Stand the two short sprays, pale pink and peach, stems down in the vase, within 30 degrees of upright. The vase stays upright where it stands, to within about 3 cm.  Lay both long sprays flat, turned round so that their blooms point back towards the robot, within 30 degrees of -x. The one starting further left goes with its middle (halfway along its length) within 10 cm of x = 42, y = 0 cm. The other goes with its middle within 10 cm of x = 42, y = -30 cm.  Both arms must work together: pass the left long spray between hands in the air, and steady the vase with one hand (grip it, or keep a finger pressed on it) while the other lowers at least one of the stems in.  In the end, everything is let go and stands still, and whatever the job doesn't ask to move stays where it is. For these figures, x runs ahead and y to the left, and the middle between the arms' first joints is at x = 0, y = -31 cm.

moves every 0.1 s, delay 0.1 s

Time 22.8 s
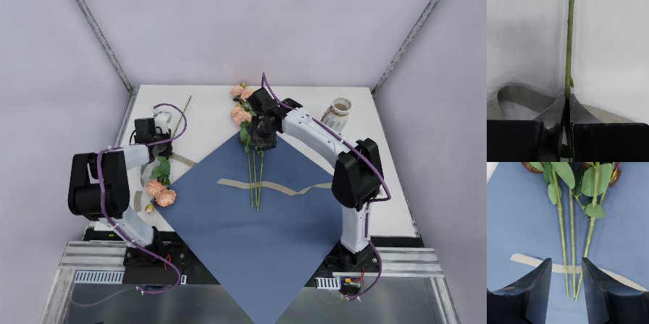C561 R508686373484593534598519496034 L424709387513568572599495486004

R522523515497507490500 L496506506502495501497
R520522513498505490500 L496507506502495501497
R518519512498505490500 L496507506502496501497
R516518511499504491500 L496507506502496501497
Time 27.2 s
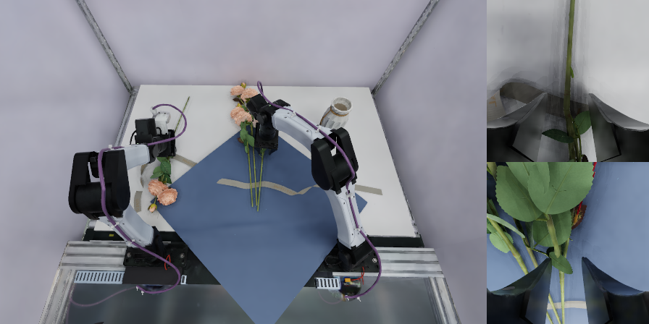C561 R516707380503598522599500488034 L422708387509569571599496491044

R495505497 L500443504503500501500
R495503497 L500456496
R495503497 L500465490
R495502496 L501467488
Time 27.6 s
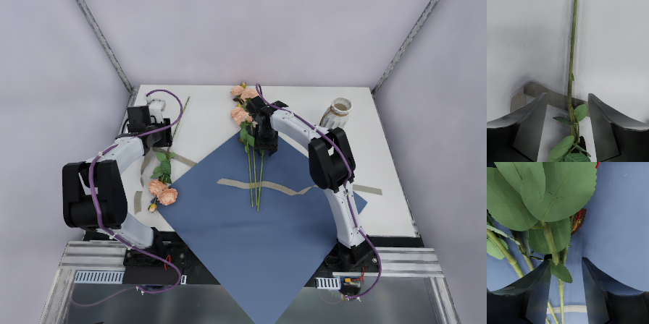C561 R516709380504598521599499488034 L422696389509568573600496491044

R495502496 L500463492
R495502496 L500462496504500500500
R495502496 L500465498504500500500
R495502496 L500468498504501500500
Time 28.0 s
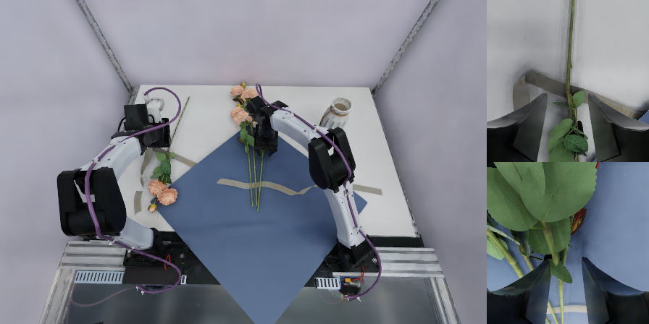C561 R516709380504598521599499488034 L422692386509569571600496491044

R495502497 L500468498504501500500
R497502498 L500468499504501500500
L501466499505501500500
L501469501505501500500
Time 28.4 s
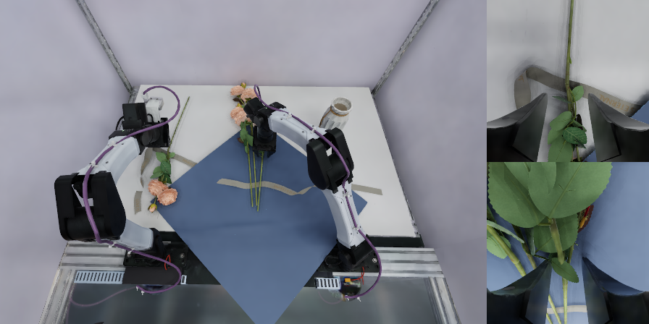C561 R514710379504598520599499488034 L422690384509570571600496491044

L501472501505501500500
L501474502505501500500
L501475503505501500500
L500475504505501500500
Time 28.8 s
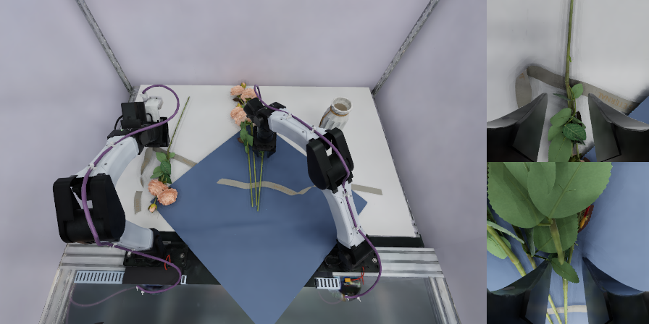C561 R514710379504598520599499487034 L422688383509570571600496491044

L501474504505501500500
L501474504505501500500
L500474504505501500500
L501475504505501500500
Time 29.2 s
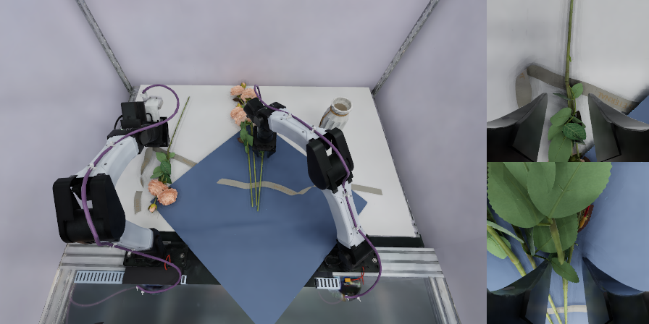C561 R514710379504598520599499487034 L422688383509570570600496491044

L500476504505501500500
L500476504505501500500
L500476504506501500500
L501476504506501500500
L501476504505501500500
L501476504505501500500
L500476504505501500500
L500476504506501500500
L501476504506501500500
L501476504506501500500
L500476504506501500500
L501476504506501500500
L501476504505501500500
L500476504505501500500
L500476504506501500500
L501476504506501500500
R500500500500500500467 L501476504505501500500
R500499500500500500467 L501476504505501500500
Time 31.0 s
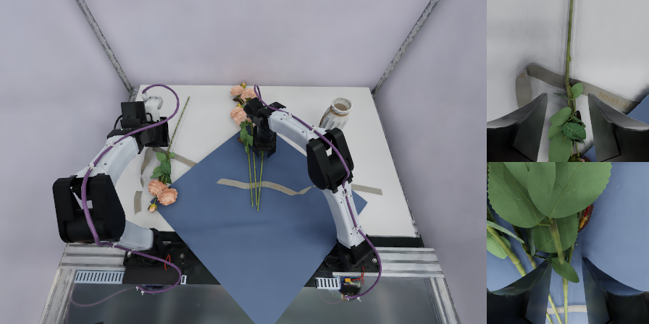C561 R514710379504598520599499487028 L422688383509571570600496491044

R500500500500500500479 L500476504506501500500
R500500500500500500493 L501476504506501500500
R500500500500500500493 L501476504505501500500
R500500500500500500493 L500476504505501500500
R500488498501500500493 L500476504506501500500
R499478496503500500493 L501476504506501500500
R499460493505500499493 L500476504506501500500
